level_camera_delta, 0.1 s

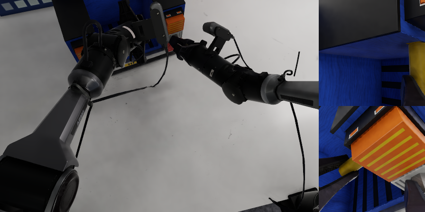R 47 559 407, -61 29 74, 66 70 27, 19. L -42 523 425, 24 62 75, 26 70 -67, 16. Camera 683, 0 93 37, 100 0 0

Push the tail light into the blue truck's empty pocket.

R500500500500500500490 L500500500500500500484
